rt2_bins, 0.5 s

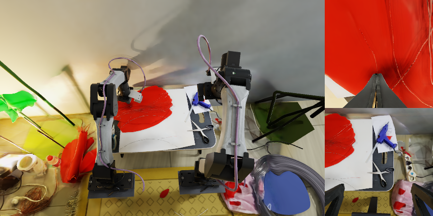R 270 -248 321, 47 3 -88, 3 -100 -1, 90. L 466 165 25, 1 0 -100, -98 21 -1, 0. Camera -180 -35 902, 56 -1 -83, -4 -100 -2

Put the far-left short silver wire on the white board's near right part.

0 128 128 128 128 128 128 0 119 117 154 128 128 128 255
